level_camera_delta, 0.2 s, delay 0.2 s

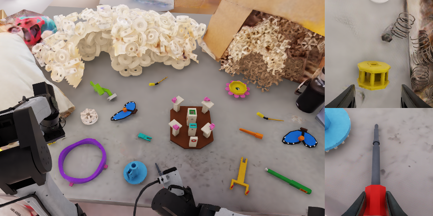R 19 715 231, -26 70 66, 93 -1 38, 19. L -416 698 429, -39 91 14, -53 -35 77, 48. Camera 752, 0 78 62, 100 0 0

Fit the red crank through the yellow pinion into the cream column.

R500500500500500500481 L500508498498506500501
